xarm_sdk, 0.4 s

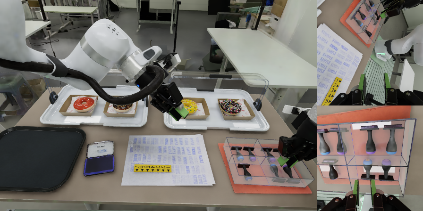R 274 -417 80, -7 19 -98, -9 -98 -19, 24. L 340 -70 212, -41 -70 -58, -48 -37 79, 38. Camera -65 3 573, 78 -1 -63, 1 -100 3
right.set_servo_cartesian([274.4, -417.0, 80.5, -169.2, 5.1, -4.4])
right.set_gripper_position(234)
left.set_servo_cartesian([339.8, -70.0, 211.8, 126.2, -10.8, -37.9])
left.set_gripper_position(365)

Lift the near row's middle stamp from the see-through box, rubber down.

right.set_servo_cartesian([272.6, -426.4, 81.0, -168.2, 5.7, -4.3])
right.set_gripper_position(233)
left.set_servo_cartesian([339.8, -70.0, 211.8, 126.1, -10.8, -38.0])
left.set_gripper_position(369)
